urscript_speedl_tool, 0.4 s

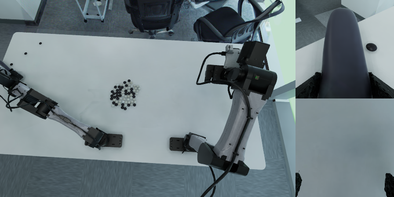R 292 561 286, 6 86 50, 100 -1 -9, 94. L -859 864 438, -68 41 61, 66 -1 75, 52. Camera 886, 1 95 31, 100 -1 0

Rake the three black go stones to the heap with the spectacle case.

speedl(in_tool([0.000, 0.000, 0.000, 0.00, 0.00, 0.00]), a=5) # right
rq_move(0) # right
speedl(in_tool([0.001, 0.002, 0.000, -0.01, 0.00, 0.00]), a=5) # left
rq_move(120) # left
